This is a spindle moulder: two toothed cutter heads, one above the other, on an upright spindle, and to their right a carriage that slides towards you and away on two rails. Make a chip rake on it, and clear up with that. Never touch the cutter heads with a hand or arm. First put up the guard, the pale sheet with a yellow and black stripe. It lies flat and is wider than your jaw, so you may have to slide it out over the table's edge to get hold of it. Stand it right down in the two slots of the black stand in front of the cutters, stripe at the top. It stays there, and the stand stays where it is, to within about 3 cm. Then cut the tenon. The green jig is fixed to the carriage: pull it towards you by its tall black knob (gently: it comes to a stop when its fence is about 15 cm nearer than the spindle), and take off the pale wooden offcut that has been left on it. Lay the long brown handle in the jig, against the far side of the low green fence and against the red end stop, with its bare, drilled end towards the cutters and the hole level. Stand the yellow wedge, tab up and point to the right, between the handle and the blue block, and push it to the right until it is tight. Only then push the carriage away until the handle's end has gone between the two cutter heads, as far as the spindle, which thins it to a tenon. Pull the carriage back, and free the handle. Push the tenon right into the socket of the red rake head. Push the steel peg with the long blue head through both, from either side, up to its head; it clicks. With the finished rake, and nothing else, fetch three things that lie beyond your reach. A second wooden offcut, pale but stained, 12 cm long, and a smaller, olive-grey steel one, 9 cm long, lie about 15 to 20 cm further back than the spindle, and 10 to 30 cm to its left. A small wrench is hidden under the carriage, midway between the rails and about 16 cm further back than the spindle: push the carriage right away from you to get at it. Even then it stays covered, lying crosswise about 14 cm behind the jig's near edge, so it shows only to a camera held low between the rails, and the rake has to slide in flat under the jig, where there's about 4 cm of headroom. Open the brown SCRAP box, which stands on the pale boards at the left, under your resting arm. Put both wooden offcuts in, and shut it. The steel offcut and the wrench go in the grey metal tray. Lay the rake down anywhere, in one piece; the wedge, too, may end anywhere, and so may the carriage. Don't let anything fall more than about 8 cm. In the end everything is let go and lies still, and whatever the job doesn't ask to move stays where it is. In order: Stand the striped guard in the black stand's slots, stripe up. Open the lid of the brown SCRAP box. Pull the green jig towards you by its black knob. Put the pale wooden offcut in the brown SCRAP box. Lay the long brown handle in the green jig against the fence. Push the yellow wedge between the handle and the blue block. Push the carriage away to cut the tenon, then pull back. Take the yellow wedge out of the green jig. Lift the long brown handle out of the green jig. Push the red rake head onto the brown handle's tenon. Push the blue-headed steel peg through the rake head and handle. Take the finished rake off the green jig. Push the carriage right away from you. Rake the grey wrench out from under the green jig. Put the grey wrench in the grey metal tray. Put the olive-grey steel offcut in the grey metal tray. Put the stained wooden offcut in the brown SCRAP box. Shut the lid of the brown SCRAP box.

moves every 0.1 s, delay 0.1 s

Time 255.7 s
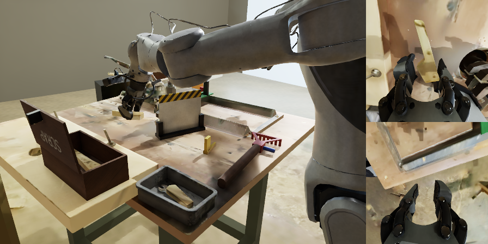C522 R596558567464591479450500587034e646461518 L451587488471594518551500586045e502521403

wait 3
L494493488500502500490
L489486476500503500490
L484483471501503501490
L486482473501504501490
L487482472500504500490
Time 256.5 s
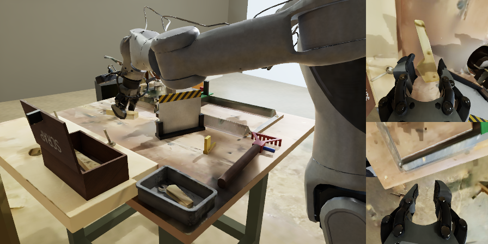C522 R596558567464591479450500587034e646461518 L447582478471594519556500583045e498520394

L486482472500504500490
L488484470501503500490
L491487468501503500490
L493490469500503500490
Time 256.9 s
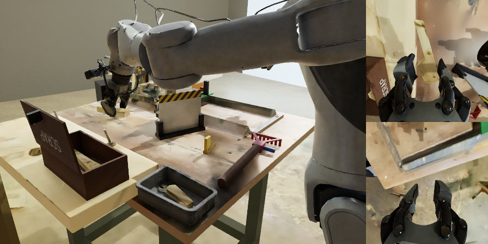C522 R596558567464591479450500587034e646461518 L442575465473594521560499580045e496517382

L496495468500503500490
L498497466
L498498464500502500490e502491465
L499498465500503500490e503490466
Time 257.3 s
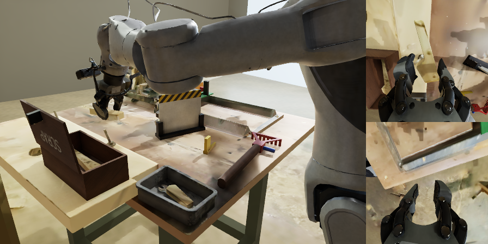C522 R596558567464591479450500587034e646461518 L441574452474594523563499578045e496515369

L498497463500503501490
L498498464
L499499464500502500490
L499498465500503500490
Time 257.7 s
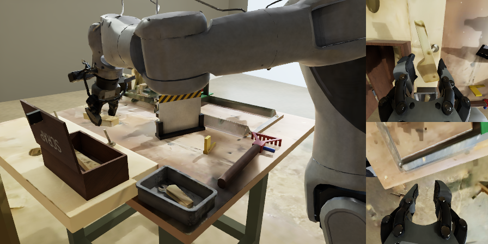C522 R596558567464591479450500587034e646461518 L440573437474594523566499575045e498512355

L499498465500502500490
L499498464500502500490
L499498464500502500490
L498498464500502500490
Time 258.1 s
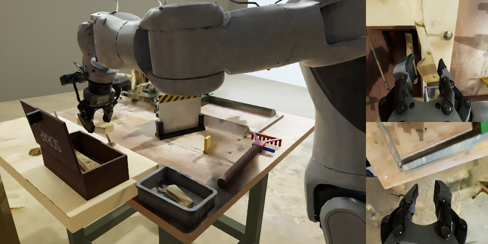C522 R596558567464591479450500587034e646461518 L440572422475594524569500573045e502509344

L499499465500502500490
L499499464500502500490
L499499465500502500490
L499505472
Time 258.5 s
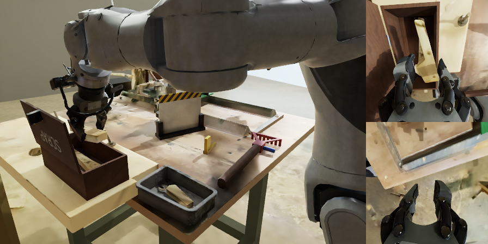C522 R596558567464591479450500587034e646461518 L439571408476594526571500570045e507506335

L500513480500501500490
L501520490
L501523496
L501522500
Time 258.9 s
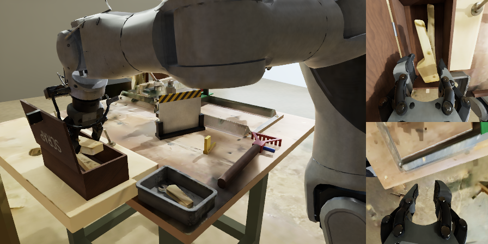C522 R596558567464591479450500587034e646461518 L439577403475593526572500570045e510505332

L501519500
L501515500
L501509500
L501508501
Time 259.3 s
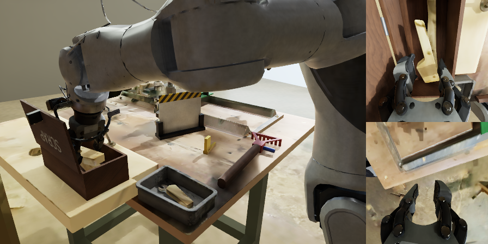C522 R596558567464591479450500587034e646461518 L439583403476594526572500569045e509506333

L500508501
L501509500
L500508500
L500508501
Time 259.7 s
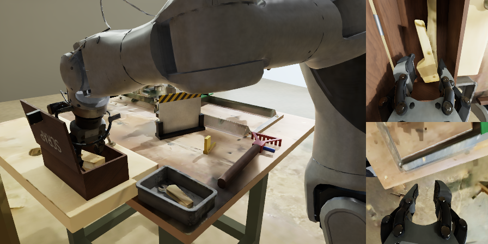C522 R596558567464591479450500587034e646461518 L439586403475593526572500570045e509506333

L501507501
L501507501
L500504500
L500502500
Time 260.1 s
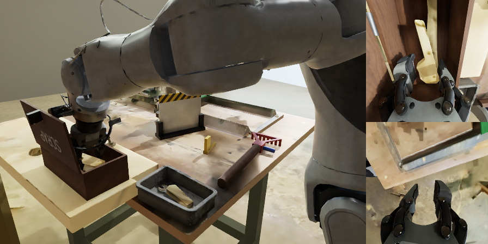C522 R596558567464591479450500587034e646461518 L439587403476593526572500569045e509507333

L500502500500500499514
L500502500499500499510
L501501500499500500507
L500500502
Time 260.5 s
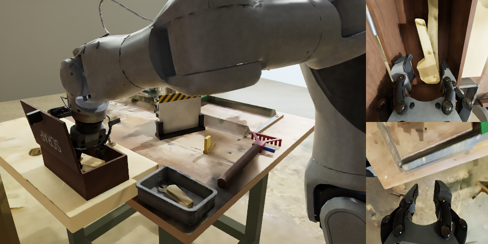C522 R596558567464591479450500587034e646461518 L439588403476594525572500570054e508507334

hold
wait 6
L500477500
L500454500
L497443502507497502500
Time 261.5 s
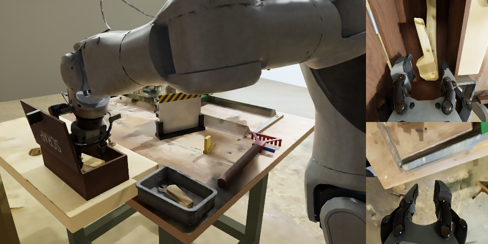C522 R596558567464591479450500587034e646461518 L439580403477594524572500569054e510505332

L498447501511495503500
L498452497513493505500
L499454499515492505500
L500456498516492505500
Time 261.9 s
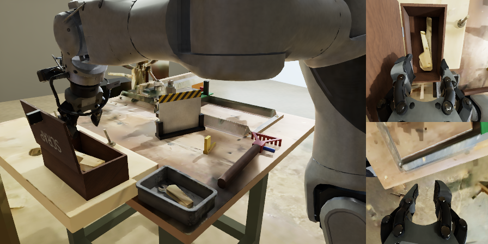C522 R596558567464591479450500587034e646461518 L439560403469587539565490575054e516500325

L499456499516491505500
L499460496516491504500
L498463495516493503500
L496473489515493500500
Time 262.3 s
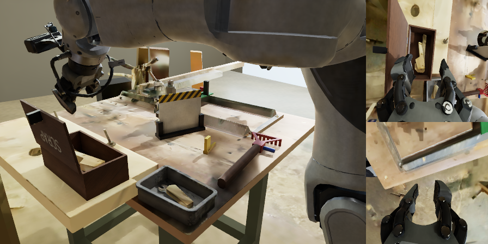C522 R596558567464591479450500587034e646461518 L438543403459573554557474578054e525496319

L494480487516493497500e516490492
L491488483516494495500e512491494
L489494479515494493500
L488497477516494492500
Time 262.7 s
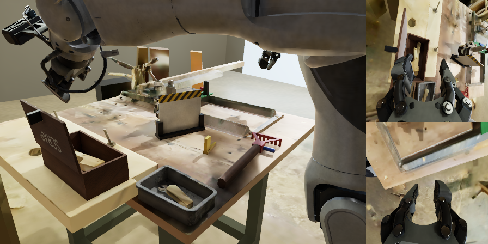C522 R596558567464591479450500587034e646461518 L435536398459561568548452573054e530494316

L488497478516494493500
L487497477516494493500
L488496478516494493500
L488497479516494492500
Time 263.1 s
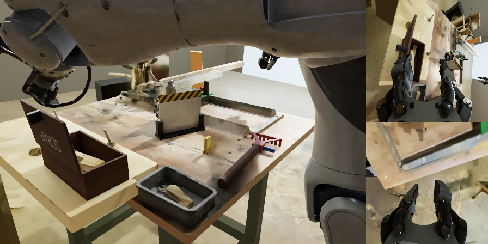C522 R596558567464591479450500587034e646461518 L430534390459547578537431562054e530494315

L489497480516495492500
L489500482516495493500
L490503484516495493500
L492508488516496491500
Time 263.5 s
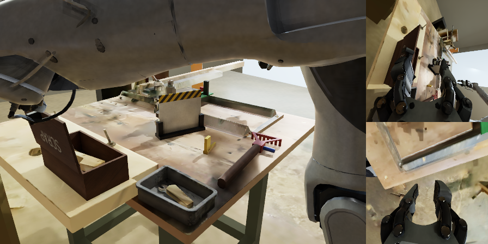C522 R596558567464591479450500587034e646461518 L426533383457531585525414544054e529496316

L492510490516496491500
L493514492515495491500
L494517494515495491500
L497521497515496491500
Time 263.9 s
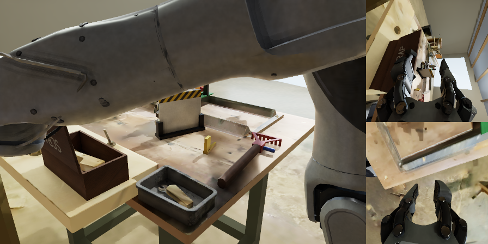C522 R596558567464591479450500587034e646461518 L423537380454516588511403523054e525499318

L497524500515497490500
L498525501513497491500
L499523501511497492500
L500519500509498493500
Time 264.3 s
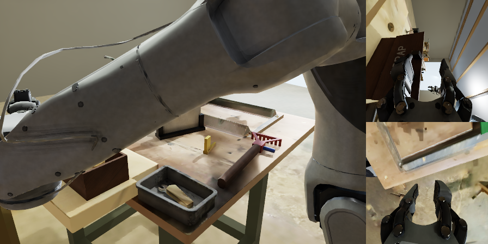C522 R596558567464591479450500587034e646461518 L422545380451503587498400502054e520502322

L500512500504499496500
L500510500503499497500
L499508500505499497500
L501511501504499497500
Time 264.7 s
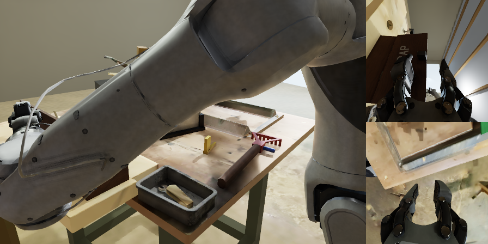C522 R596558567464591479450500587034e646461518 L421549380450499586493400494054e517503324

L500509500503499497500
L501508500504499497500
L500508501504499497500
L500509501503500497500
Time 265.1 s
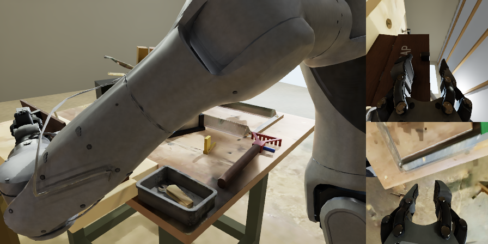C522 R596558567464591479450500587034e646461518 L421551380448495585490401488054e515505326

L500506500
L501504499
hold
hold
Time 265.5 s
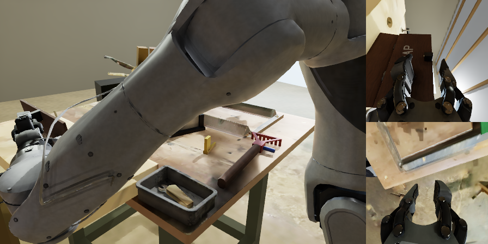C522 R596558567464591479450500587034e646461518 L421553380448495585488402487054e514505327

hold
L497499505
L494498511
L492496516
L491496516500500501500
L491496516
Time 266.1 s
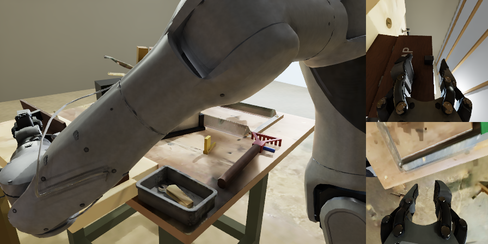C522 R596558567464591479450500587034e646461518 L418553385448496585488401488054e513506329

L492496516
L495496510500500501460
L498497504500500501460
L499498501500500500472
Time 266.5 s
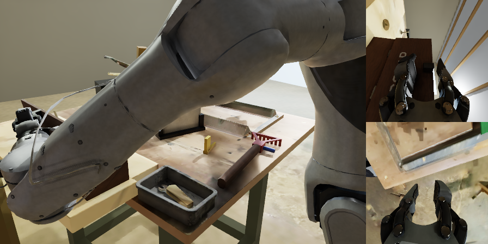C522 R596558567464591479450500587034e646461518 L416551389448495585490401488025e511507330

L501501501500500500489
L501501501500500500489
L501501501500500499489
L506498506495500504490
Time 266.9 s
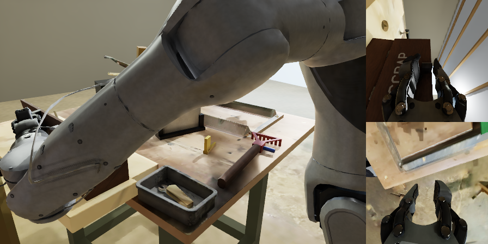C522 R596558567464591479450500587034e646461518 L416551389447495585490401488025e512506329

L511496512489501510490
L513495515487501512490
L513496515487501511490
L514498515488501511490
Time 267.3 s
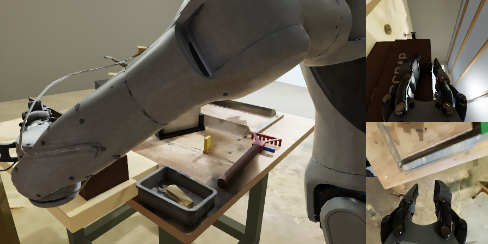C522 R596558567464591479450500587034e646461518 L420549393447502585506400506025e516503325

L514498515488501511490
L515500516487500511490
L515501516487500511490
L514503515487501511490
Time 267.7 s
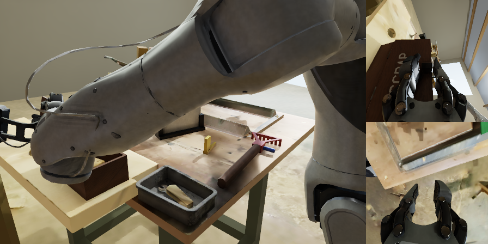C522 R596558567464591479450500587034e646461518 L425549399446509584524406525025e521501321

L514504515487501511490
L514505515487500511490
L513506514487500512490
L513508513487501512490
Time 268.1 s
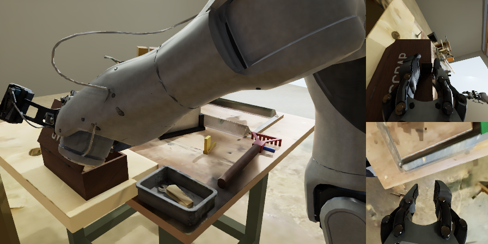C522 R596558567464591479450500587034e646461518 L430551404444515582540419542025e524500319

L513509513487501511490
L512510512487500511490
L512511512487500511490
L511512511487500511490
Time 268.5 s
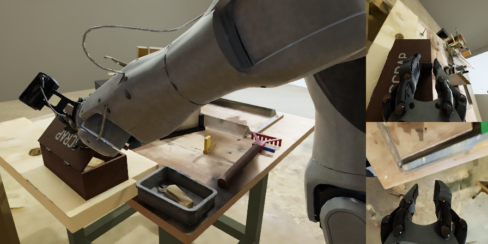C522 R596558567464591479450500587034e646461518 L435555409441521578553437556025e525499318

L511512510487500512490
L510513510487500512490
L509514509487500511490
L509515508487500511490
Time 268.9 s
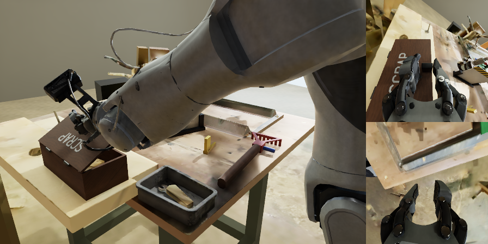C522 R596558567464591479450500587034e646461518 L438560413437525574562459567025e524499319

L508516508487500512490
L505510505493500507490
L504508504494500505490
L504511504492500507490
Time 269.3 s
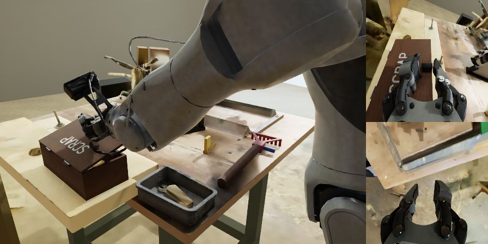C522 R596558567464591479450500587034e646461518 L440564415433526570566477572025e522500320

L504510504492501507490
L503506502496501504490
L502505502497500503490
L502506502496500504490
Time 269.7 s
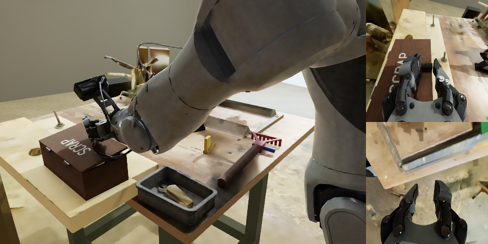C522 R596558567464591479450500587034e646461518 L441567416432527568568488573025e520501322

L502506502496500504490
L502506502496500503490
L502506502495500503490
L502506502495500504490
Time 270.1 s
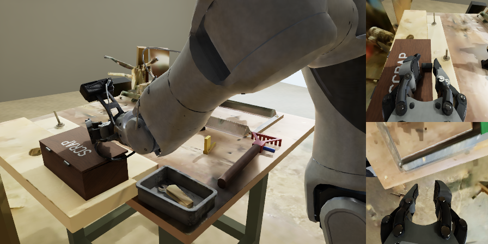C522 R596558567464591479450500587034e646461518 L442570417430527566568497573025e519502323

L501504501498500502490
L501502501
L501502501500500500521
L501502501500500500521
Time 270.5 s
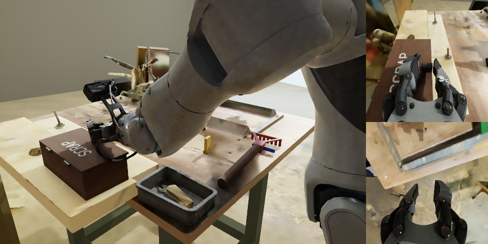C522 R596558567464591479450500587034e646461518 L442570417429527566568500573029e518502323

L501501500500500500515
hold
hold
hold
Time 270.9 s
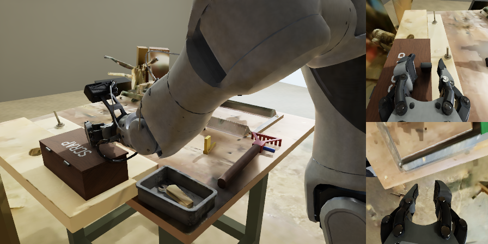C522 R596558567464591479450500587034e646461518 L442571417429527566568500573044e521501321

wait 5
L509481492
L518461484
L512445488501500501526
L505442495501500501526
L501461500501500502515
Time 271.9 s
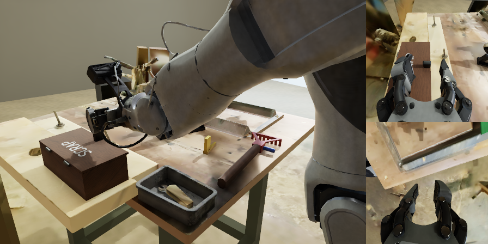C522 R596558567464591479450500587034e646461518 L448554412430529565568499573068e529496315

L499484501
L500498502
L500498501
L500498501
L500498501
L499498501
L499498501
L499498501
L499498501
L500498501
hold
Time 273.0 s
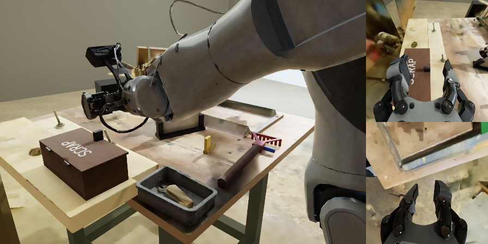C522 R596558567464591479450500587034e646461518 L448550412429527565568500574069e533495314

hold
hold
hold
hold
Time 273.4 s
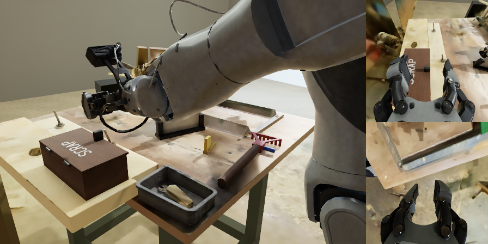C522 R596558567464591479450500587034e646461518 L448550412429527565568500573069e533495314

hold
hold
hold
hold
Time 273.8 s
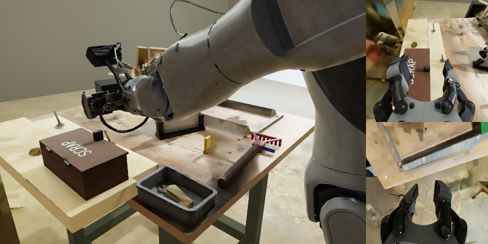C522 R596558567464591479450500587034e646461518 L448550412429527565568500573069e533495314

hold
hold
hold
hold
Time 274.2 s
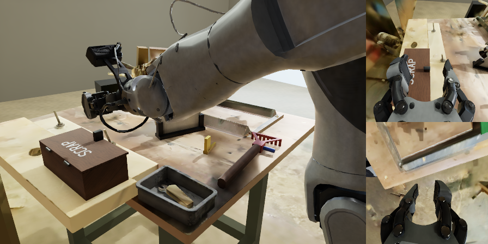C522 R596558567464591479450500587034e646461518 L448550412429527565568500573069e533495314

done
